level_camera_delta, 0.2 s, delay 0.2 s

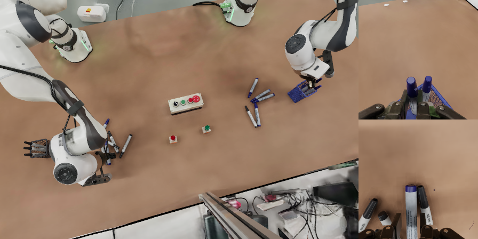R -361 920 74, -4 97 23, -98 0 -19, 30. L 676 827 427, 69 72 -10, -12 -3 -99, 15. Camera 951, 0 96 27, 100 0 0

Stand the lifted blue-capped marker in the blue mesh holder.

R499506501499500500470 L501506499500500500510
